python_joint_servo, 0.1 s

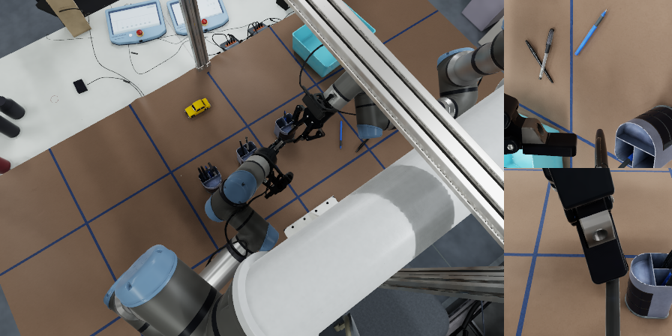R joints 35 -65 119 -54 123 -1, 346 -40 329, 1 71 -71, 100 -2 0, 32. L joints -24 -114 -130 -119 -95 89, 344 36 362, 33 -67 -67, 1 71 -71, 7. Camera 61 329 1361, 25 -17 -95, -56 -83 0
right.servo_j([0.612, -1.127, 2.071, -0.939, 2.150, -0.015])
right.gripper.move(0.032)
left.servo_j([-0.427, -1.981, -2.269, -2.069, -1.651, 1.561])
left.gripper.move(0.007)

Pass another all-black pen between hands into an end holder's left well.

right.servo_j([0.629, -1.140, 2.090, -0.948, 2.166, -0.015])
left.servo_j([-0.442, -1.968, -2.293, -2.057, -1.664, 1.559])
left.gripper.move(0.000)
